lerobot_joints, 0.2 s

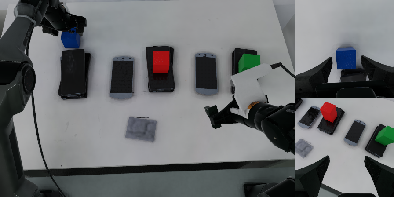R joints 25 61 -30 -6 31 7, 230 -199 115, 52 20 -83, 37 -93 1, 93. L joints -5 131 -114 -3 64 -2, 516 250 57, 21 0 -98, -2 -100 0, 78. Camera -13 11 728, 40 -2 -92, -2 -100 1
{"right_j1.pos": 24.8, "right_j2.pos": 61.0, "right_j3.pos": -29.9, "right_j4.pos": -6.2, "right_j5.pos": 30.9, "right_j6.pos": 6.7, "right_grip.pos": 99, "left_j1.pos": -5.3, "left_j2.pos": 131.1, "left_j3.pos": -114.2, "left_j4.pos": -3.3, "left_j5.pos": 63.6, "left_j6.pos": -2.1, "left_grip.pos": 83}

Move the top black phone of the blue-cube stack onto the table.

{"right_j1.pos": 24.8, "right_j2.pos": 61.0, "right_j3.pos": -29.9, "right_j4.pos": -6.2, "right_j5.pos": 30.9, "right_j6.pos": 6.7, "right_grip.pos": 100, "left_j1.pos": -6.4, "left_j2.pos": 122.1, "left_j3.pos": -103.3, "left_j4.pos": -2.6, "left_j5.pos": 62.1, "left_j6.pos": -4.5, "left_grip.pos": 100}
